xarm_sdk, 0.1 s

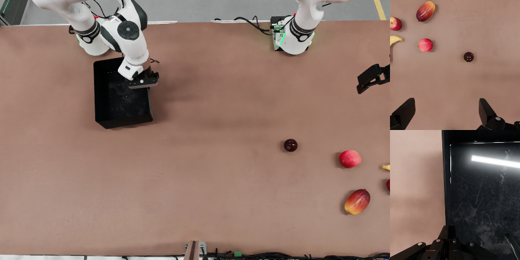R 298 -215 115, 2 -4 -100, 17 -98 5, 5. L 538 497 508, -1 6 -100, 2 -100 -6, 89. Camera 846 30 1064, -33 -2 -94, -1 100 -2
right.set_servo_cartesian([298.4, -215.0, 114.6, 177.3, -0.4, 9.9])
right.set_gripper_position(43)
left.set_servo_cartesian([537.6, 497.2, 508.1, -176.6, 0.5, 1.3])
left.set_gripper_position(847)

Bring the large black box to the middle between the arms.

right.set_servo_cartesian([318.0, -182.3, 111.9, 177.4, 0.0, 19.7])
right.set_gripper_position(0)
left.set_servo_cartesian([540.2, 490.2, 465.0, -177.1, 0.0, -1.7])
